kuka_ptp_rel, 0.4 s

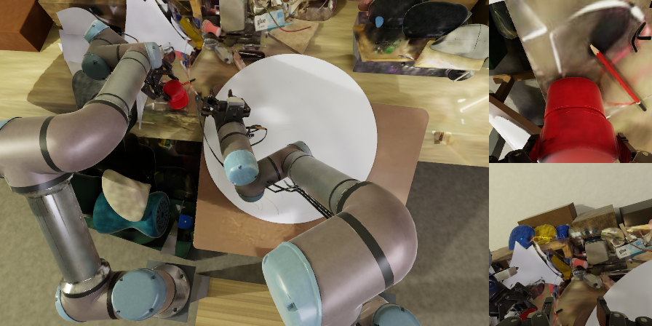R joints 125 -61 110 -210 -103 -155, 568 183 248, 88 35 -33, 24 -91 -33, 50. L joints 100 -47 72 -101 -125 -244, 684 410 76, -10 -60 -79, 98 -17 1, 83. Camera 82 0 982, 35 11 -93, 13 -99 -7

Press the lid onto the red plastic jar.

R: GRIP(49.6)
L: PTP_REL {A1 0.04, A2 0.03, A3 0.01, A4 -0.03, A5 0.01, A6 0.05}
L: GRIP(42.2)
